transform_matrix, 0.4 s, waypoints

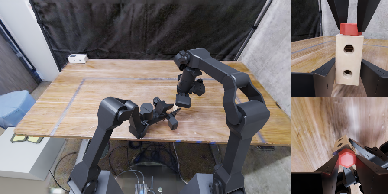R 358 -130 133, 5 5 -100, -98 19 -4, 18. L 358 -122 78, 49 -87 3, -87 -49 -4, 26. Camera -105 23 626, 70 2 -72, 3 -100 0
right matrix: -0.184 -0.981 0.052 0.358 -0.981 0.187 0.055 -0.130 -0.064 -0.041 -0.997 0.133; gripper: 0.018
left matrix: -0.045 -0.870 0.491 0.358 0.008 -0.492 -0.871 -0.122 0.999 -0.035 0.029 0.078; gripper: 0.026

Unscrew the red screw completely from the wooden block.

right matrix: -0.173 -0.983 0.055 0.358 -0.983 0.176 0.057 -0.129 -0.066 -0.044 -0.997 0.133; gripper: 0.000
left matrix: -0.055 -0.867 0.496 0.360 0.017 -0.497 -0.867 -0.122 0.998 -0.040 0.042 0.081; gripper: 0.000
